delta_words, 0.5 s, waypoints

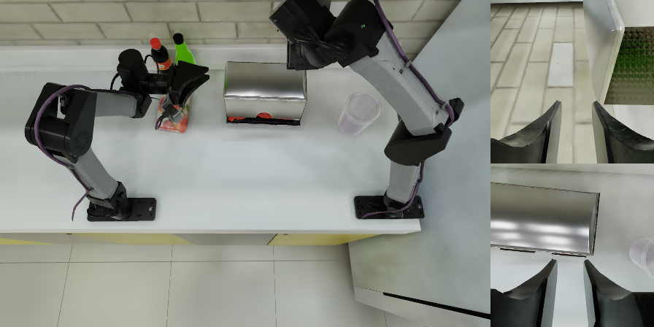R 123 554 455, -3 69 72, 100 -1 5, 26. L -121 688 505, 100 2 -4, -2 100 0, 29. Camera 878, -1 94 33, 100 1 0

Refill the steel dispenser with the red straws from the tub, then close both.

R right 0 tipaway 0 open 1 L left 9 up 1 near 5 cw 1 close 1
